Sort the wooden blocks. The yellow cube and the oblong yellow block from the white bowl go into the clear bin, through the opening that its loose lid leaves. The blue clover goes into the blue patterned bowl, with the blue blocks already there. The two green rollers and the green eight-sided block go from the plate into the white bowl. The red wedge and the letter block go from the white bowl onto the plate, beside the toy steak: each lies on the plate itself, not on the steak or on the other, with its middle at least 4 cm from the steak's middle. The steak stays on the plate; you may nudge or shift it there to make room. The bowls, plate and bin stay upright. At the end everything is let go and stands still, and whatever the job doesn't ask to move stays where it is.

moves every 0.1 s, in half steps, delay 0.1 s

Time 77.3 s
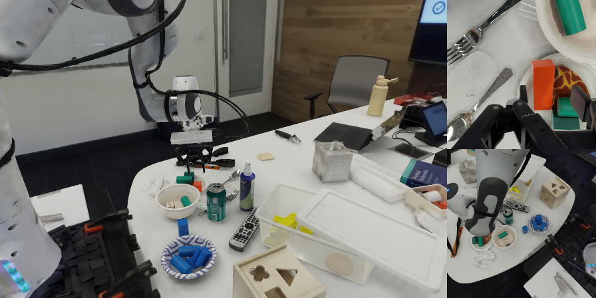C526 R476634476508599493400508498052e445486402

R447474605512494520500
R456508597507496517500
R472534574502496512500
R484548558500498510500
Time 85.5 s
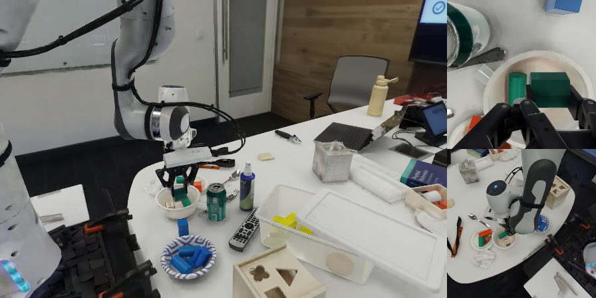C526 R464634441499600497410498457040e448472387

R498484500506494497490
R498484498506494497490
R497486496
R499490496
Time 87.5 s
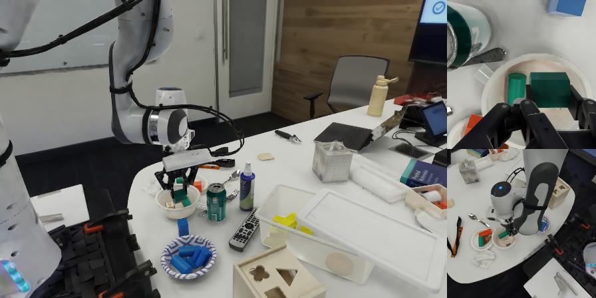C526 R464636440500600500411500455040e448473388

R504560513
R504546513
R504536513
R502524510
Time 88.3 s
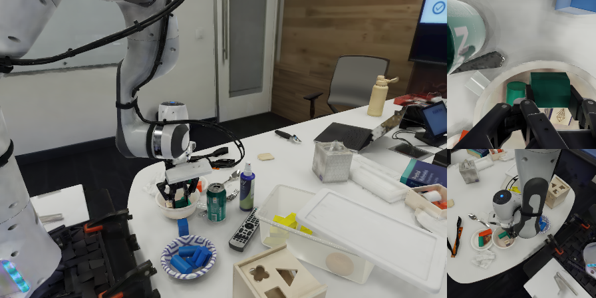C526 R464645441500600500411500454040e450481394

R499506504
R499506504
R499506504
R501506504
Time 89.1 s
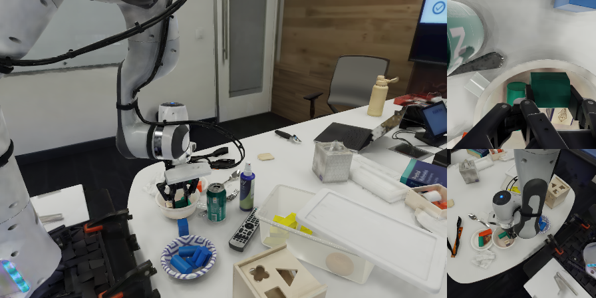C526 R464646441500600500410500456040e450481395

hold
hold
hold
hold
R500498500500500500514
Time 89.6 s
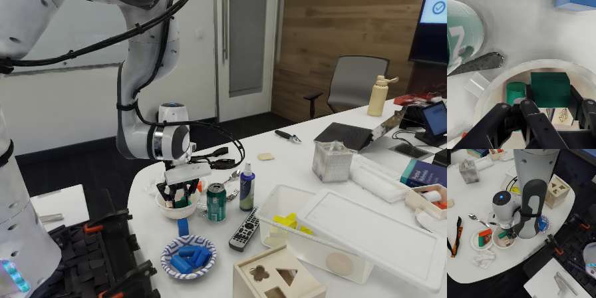C526 R464646441500600500410500456040e450482395

R500498500500500500511
R500498500500500500511
R500498500500500500506
hold
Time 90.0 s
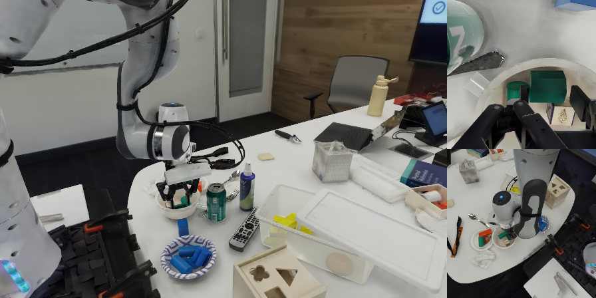C526 R464646441500600500410500456051e450482395

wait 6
R499482496
R497466494
R495432495
R489402494
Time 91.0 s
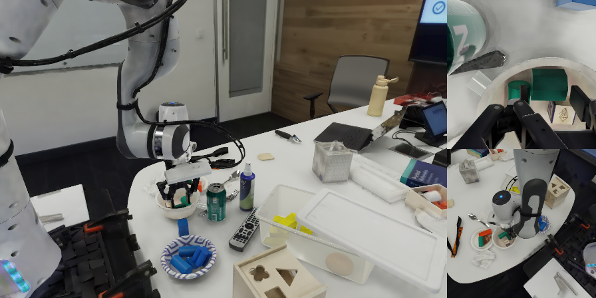C526 R464646442500600501410500456051e450481395

R483402493498534500500
R478414490496570501500
R474438488496602501500
R468460489496618503500
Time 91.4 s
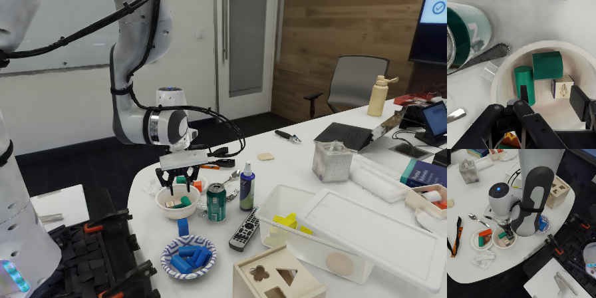C526 R464634444501600503403502475051e445473390

R468474491498624500495
R472480491498628498495
R474482492500630498500
R477482494500632498500
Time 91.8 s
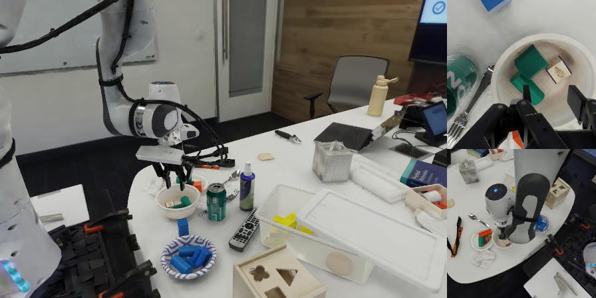C526 R461631445502600501404502528046e438469393

R477484494500630498500
R477484494499628496500
R475486494498606498500
R469488495496584501500
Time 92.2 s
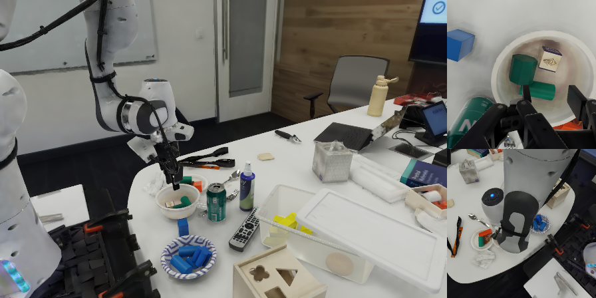C526 R458630447505600500441503581046e427468397

R463490496496552503500
R463490498496530503500
R473490495497516505500
R480492489495510505500
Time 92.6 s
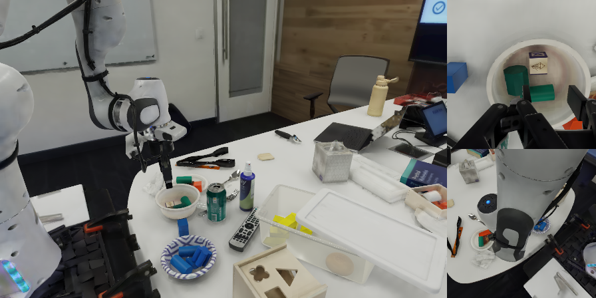C526 R454629449506600499471503596046e420468400

R489492484495508505500
R493492483495506505500
R493492485495504505500
R491492485497504505500
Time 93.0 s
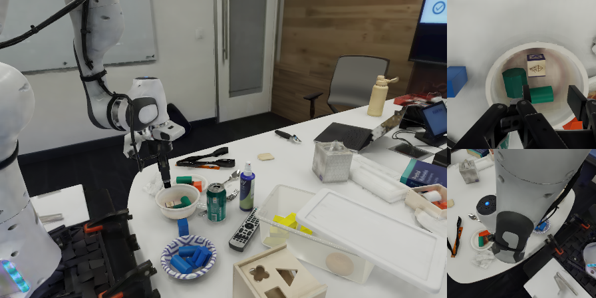C526 R453629449506600498473503596046e419468400

R492492489
R492494491
R495498493
R497500494
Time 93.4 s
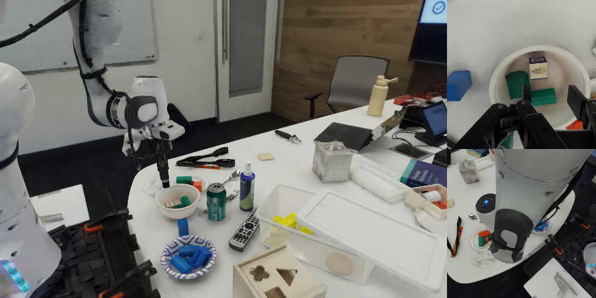C526 R452628448504600497476504597046e418467399

hold
hold
hold
hold
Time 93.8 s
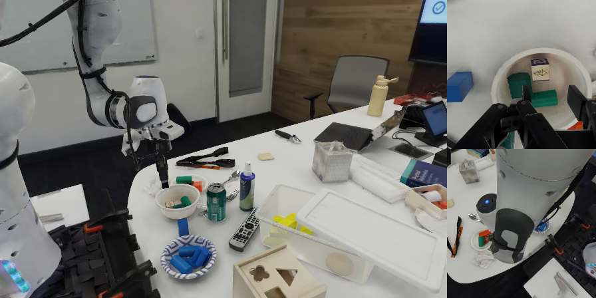C526 R452628447504600497475504597046e418467399

hold
R500528502500494500500
R500556502498488502500
R503584504498486502500
R507608507500488500500
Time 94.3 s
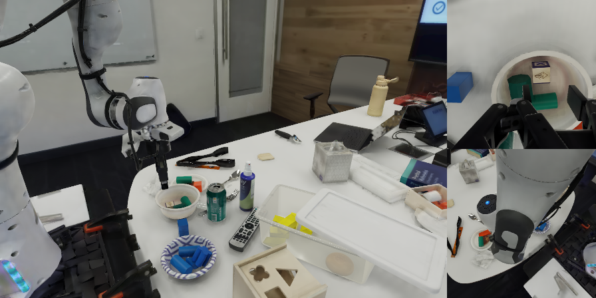C526 R451630446503600496471505596046e419468400

R514608512502492500500
R515604514
R513586516
R511570518
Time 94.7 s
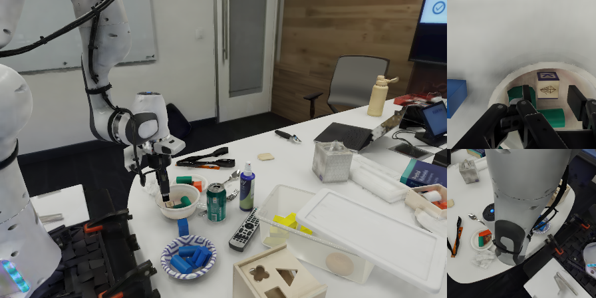C526 R451641445503600495467505594046e423476406

R509556519
R507548517
R504538513
R503532508
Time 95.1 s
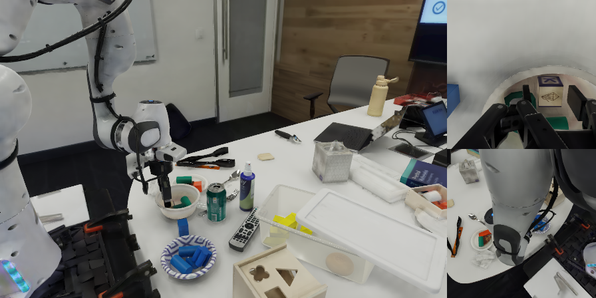C526 R452647446503600495467505594046e424481409

R503526508
R503524508
R504522510
R504522510
R504522510
R504522510
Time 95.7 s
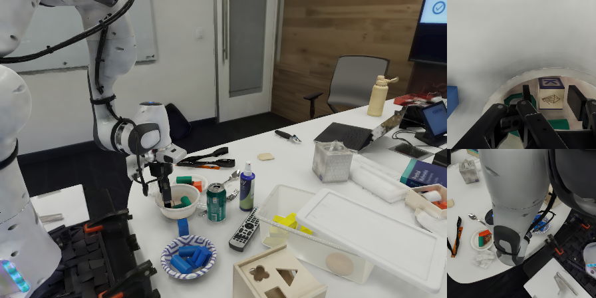C526 R451648445503600496467505594046e425482410

R503520508
R503516506
R503510504
hold
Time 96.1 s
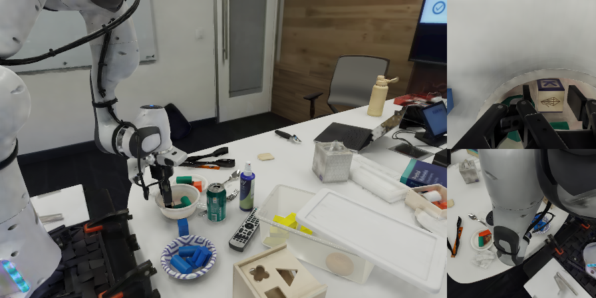C526 R452650446503600497467504594046e426484410

hold
R498494500
R498494498
R498494498
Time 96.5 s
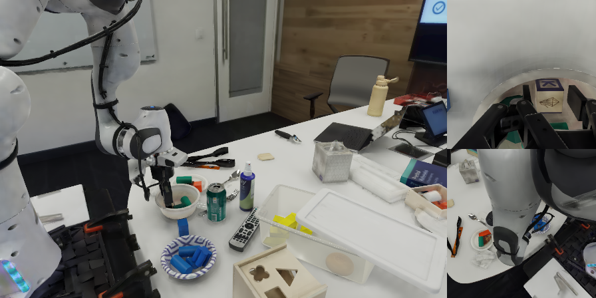C526 R452651447503600497467504594046e426485411

R500494498
R500494498
R500494498
R500494498
R500494498
R500494498498500500460
R499494496498500500460
R499496496498500500460
R499498494498500500466
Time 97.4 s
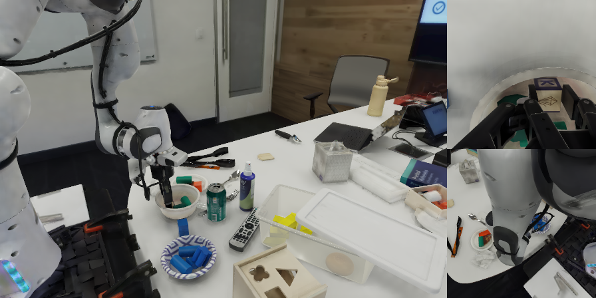C526 R452650447503600497467504594031e426485411

R499498492498500500472
R499498492498502500472
R499498494498502500472
hold
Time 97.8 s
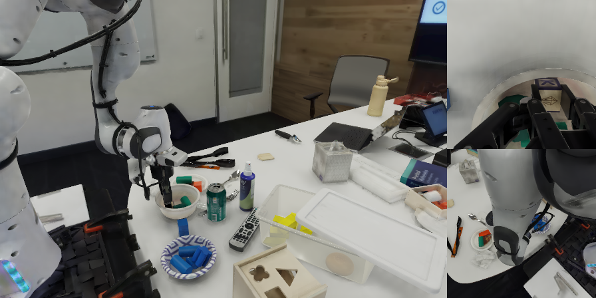C526 R452650447503600497467504594028e426485411

hold
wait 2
R498486498
R495472497
R496442499
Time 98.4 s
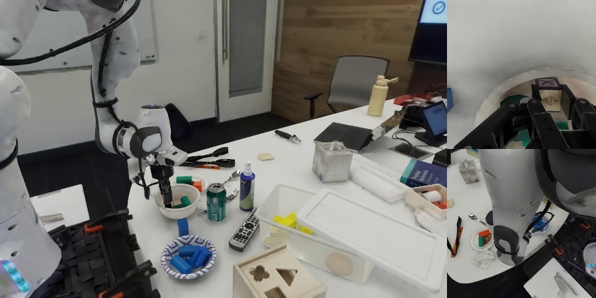C526 R452650446503600496467504594028e426483410

R494416499
R499382518502492498490
R502358534501486496490
R513378563504458489490
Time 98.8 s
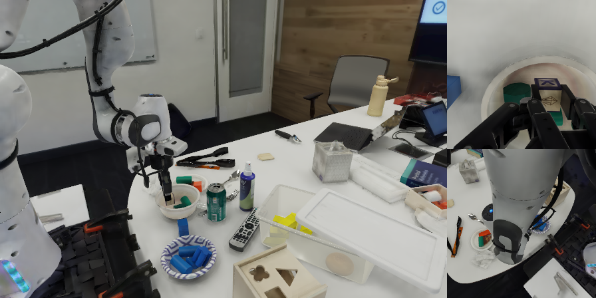C526 R452639448504600496465505594028e423476406

R523408583507434484490
R530452592511414480490
R537486595512404478490
R544506602516398477490
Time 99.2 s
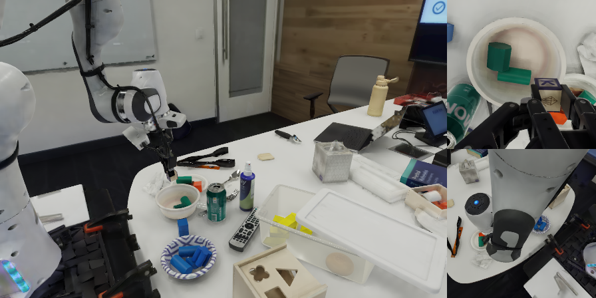C526 R455623459511599502439505579028e418467399

R548516609521394478490
R551526615523394482490
R550532621526394485490
R551544629527406489490
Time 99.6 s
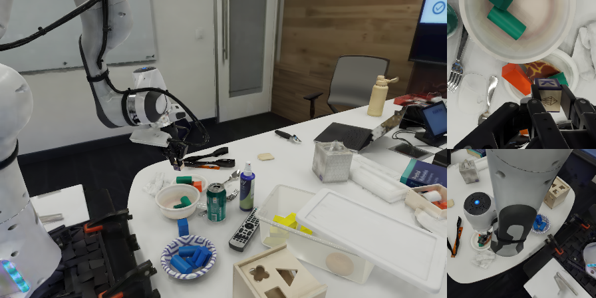C526 R460622471516597518408508539028e424470401

R552552637525418494490
R545564630520446497490
R538572621516468499490
R523572597513484502490
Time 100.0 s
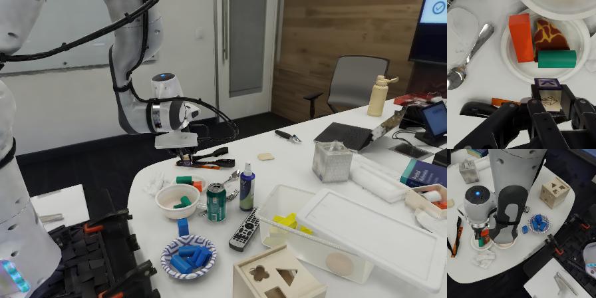C526 R466625483511595529401510505028e438478401

R508568580509490503490
R502552557507494503490
R503536540504496501490
R505524530
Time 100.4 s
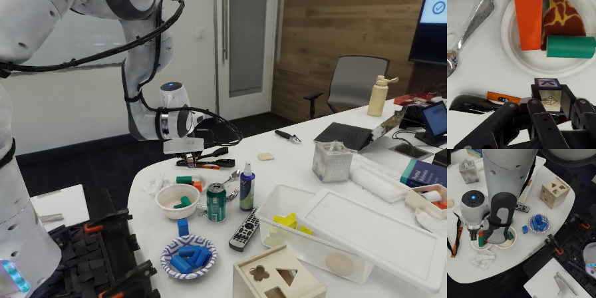C526 R469632493509594533400510500028e443488404

R504518524
R502516522
R500516520
R499516516
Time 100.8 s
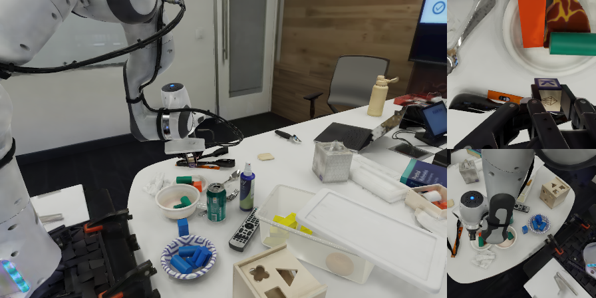C526 R470633495509594533401510500028e444490405

R500514510
R501508506
R503502504
hold
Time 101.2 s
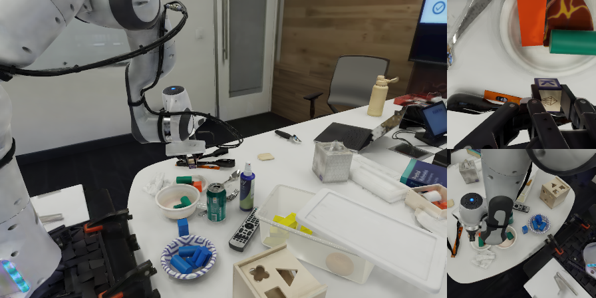C526 R469635496509594534400510499028e445492406

R500494500
R498496498
R498496498
R498496498
R497496496
R497496496
R499496496
R499498496
R493516495503506504490
R486534492503512506490
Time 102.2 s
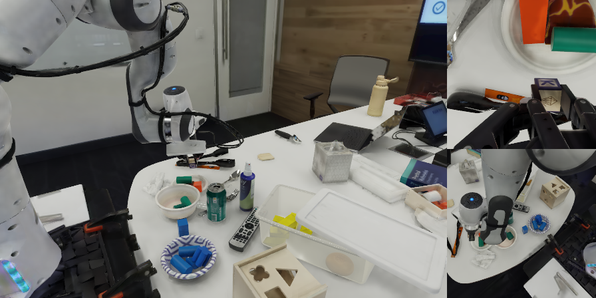C526 R470635497508593535400509499028e445493406

R485552495503512508490
R486564498501512506490
R490564504501510504490
R497558509500508502490
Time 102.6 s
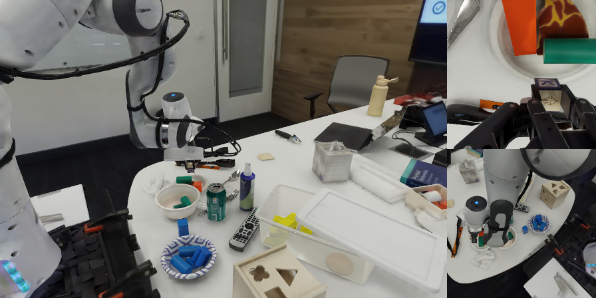C526 R467641495506593535400506502028e445496407

R504548513502506500490
R507540515502506498490
R509534515502506498490
R507530515
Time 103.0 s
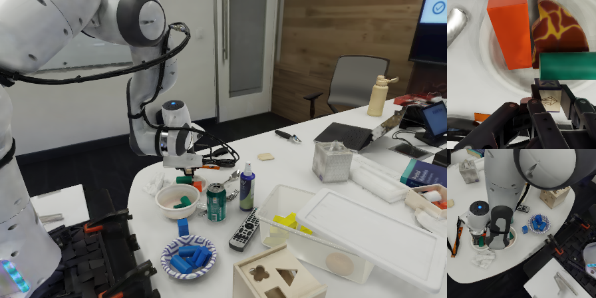C526 R466646494506593535400505504028e446500409

R504522511
R503516508
R505512507
R505510507
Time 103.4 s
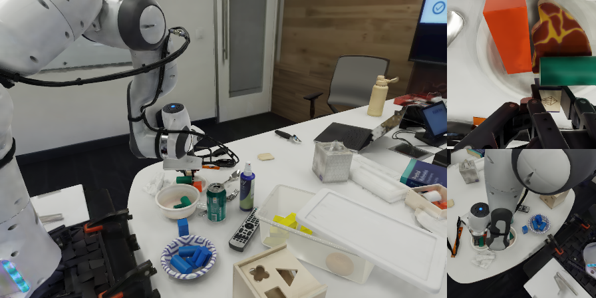C526 R466648494506593536400505504028e445502409

R505510507
R503510508
R503510508
R503510508
R501508508
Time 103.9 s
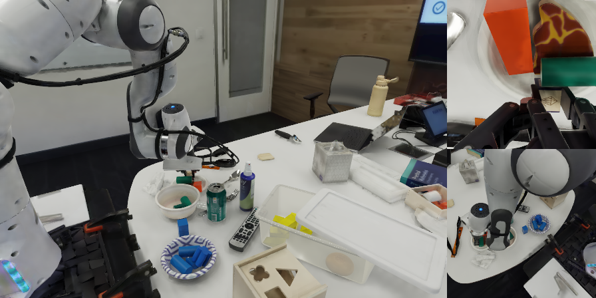C526 R467649494507593535400506505028e445503410

R503506506
R503502504
hold
hold
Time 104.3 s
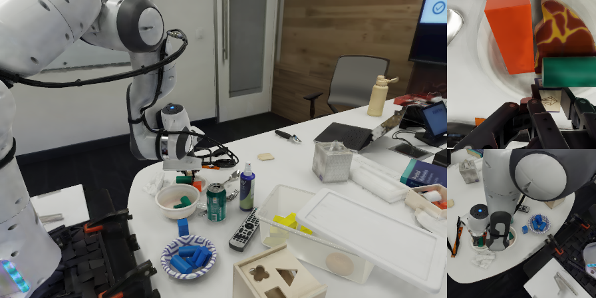C526 R467649496508593536400506506028e444504411

hold
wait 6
R500502498500500500514
R500502498500500500511
R500502498500500500511
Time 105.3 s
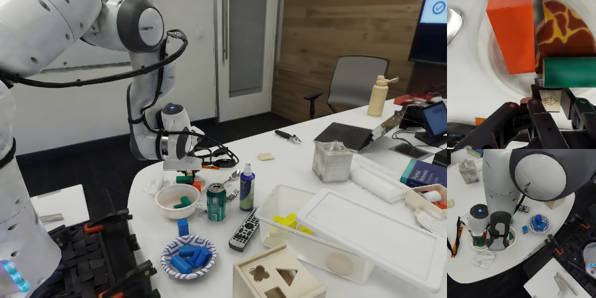C526 R467649496508593536400506506028e444504411

R500500498500500500505
hold
R502494502
R502494502
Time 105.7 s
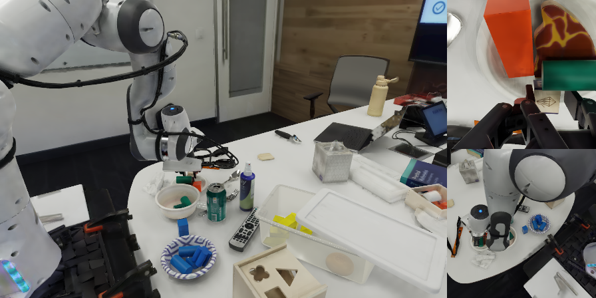C526 R467650495508593536400506506039e444504411

R502494502
R502496502
R500496500
hold
R497482492
R495468485
R494436475
R490408463
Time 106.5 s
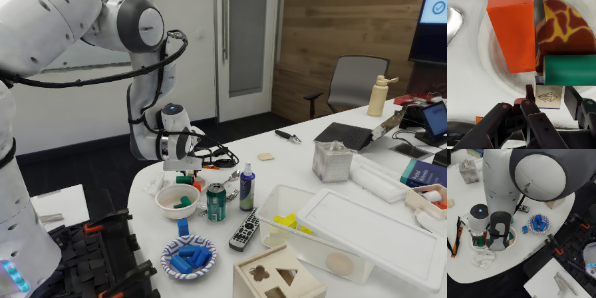C526 R467649496508593536400506506039e444504411

R486400458472494505500
R485416458467494506500
R481420459447490509500
R483440462455488508500
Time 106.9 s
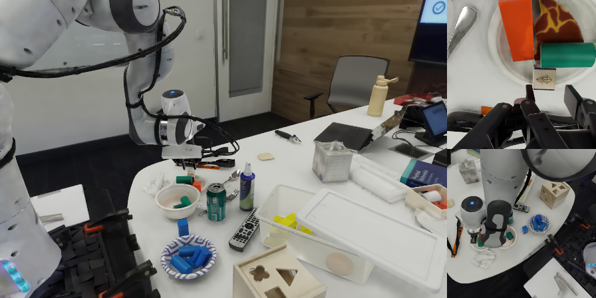C526 R467640494507595531400505506039e444494407

R482446467454488506539
R483454473456488506539
R475464476468490506537
R471468483480492503527
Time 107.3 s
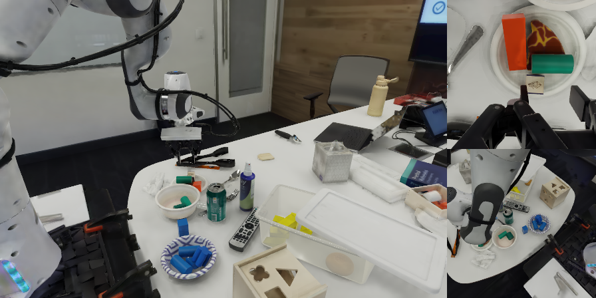C526 R465630489503600506400503501055e443486403

R477480484490494504518
R485488484492496501508
R491492483494498501500
R493492485494498501500
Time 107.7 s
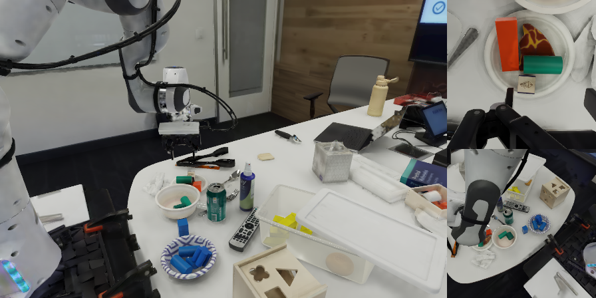C526 R462628489502600502400502499078e442485403

R493492485
R493492485
R494490489
R494490491
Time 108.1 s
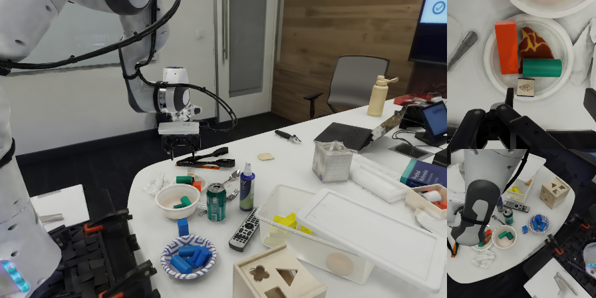C526 R462628488502600500400502499078e441484403

R495492495
R497496496
hold
hold
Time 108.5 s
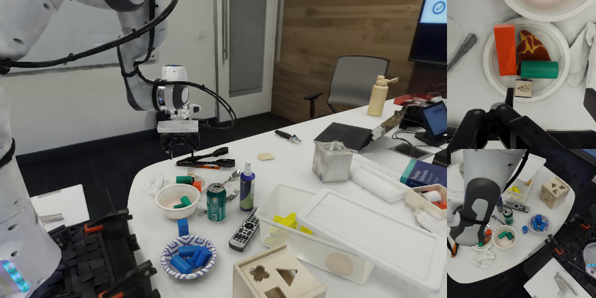C526 R461627487502600499400502498078e441483403

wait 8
R503532506
R504562510500502500500
R506590511
R507610519502504500500
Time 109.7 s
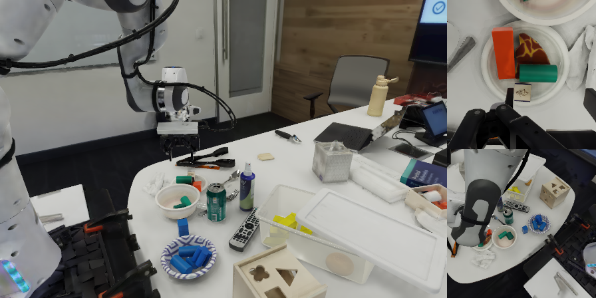C526 R461629486501600498400501498078e441485403

R508606523
R508594525
R508574525
R510556525
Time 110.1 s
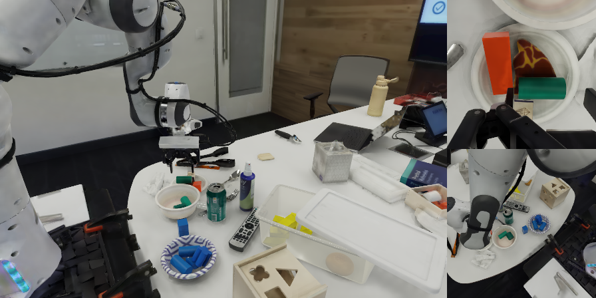C526 R461641485500600498400500499078e443493407

R510544523
R510536521
R507528515
R504524511
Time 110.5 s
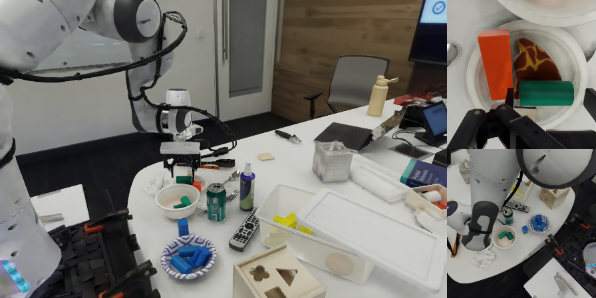C526 R461647486500600498400500499078e443498409

R504518510
R504516511
R506514511
R506514511
R506514511
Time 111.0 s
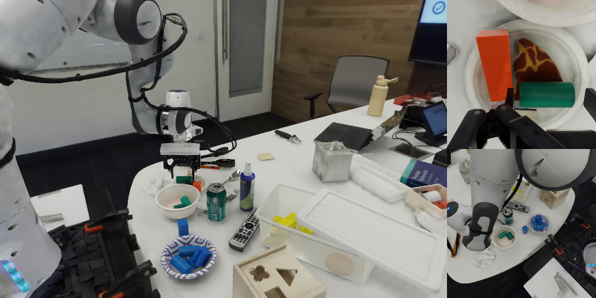C526 R461648486500600498400500499078e443498409

R504514510
R503512508
R503508506
R503502504
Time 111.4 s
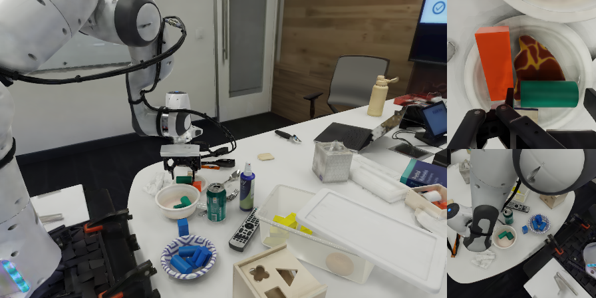C526 R461650487501600499400501500078e443500410

hold
R502496500
hold
R499498496
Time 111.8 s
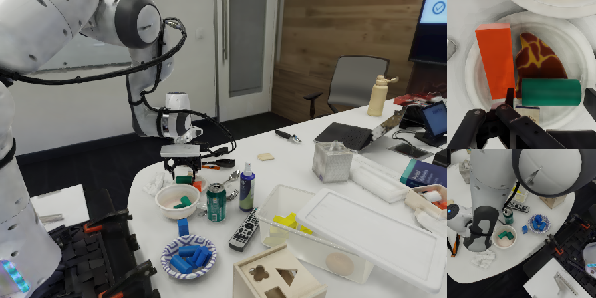C526 R461650488502600499400502500078e443500411

R499498496
R499498496
R499498496
R499498496
R499498496
R499498496500500500460
R499498496500500500460
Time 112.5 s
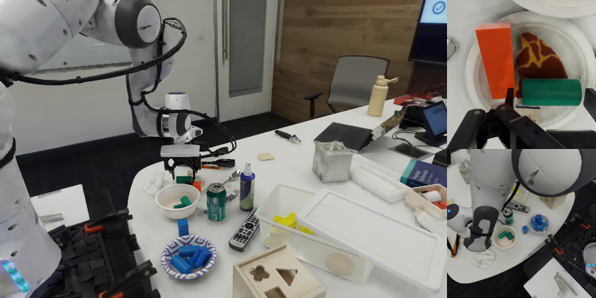C526 R462650488502600499400502500076e443500411

R499498496500500500460
R499498496500500500460
R499498496500500500460
R499498496500500500460
